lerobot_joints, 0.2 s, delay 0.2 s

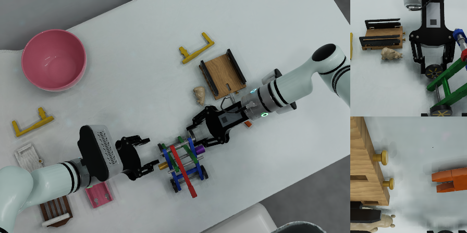R joints 40 110 -117 -1 127 73 37, 309 -93 20, 10 81 -58, -100 8 -5, 32. L joints -43 -99 144 45 52 47 -73, 318 25 54, -1 -70 -71, -100 7 -5, 44. Camera 171 35 949, 21 -11 -97, -47 -88 0
{"right_j1.pos": 39.9, "right_j2.pos": 109.8, "right_j3.pos": -116.8, "right_j4.pos": -0.5, "right_j5.pos": 126.9, "right_j6.pos": 73.2, "right_j7.pos": 37.0, "right_grip.pos": 52, "left_j1.pos": -42.8, "left_j2.pos": -98.8, "left_j3.pos": 144.0, "left_j4.pos": 45.5, "left_j5.pos": 51.8, "left_j6.pos": 47.1, "left_j7.pos": -72.9, "left_grip.pos": 71}

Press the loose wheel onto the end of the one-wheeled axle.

{"right_j1.pos": 39.9, "right_j2.pos": 109.8, "right_j3.pos": -116.8, "right_j4.pos": -0.5, "right_j5.pos": 126.9, "right_j6.pos": 73.2, "right_j7.pos": 37.0, "right_grip.pos": 0, "left_j1.pos": -42.7, "left_j2.pos": -104.4, "left_j3.pos": 143.0, "left_j4.pos": 39.0, "left_j5.pos": 51.4, "left_j6.pos": 46.8, "left_j7.pos": -69.3, "left_grip.pos": 72}
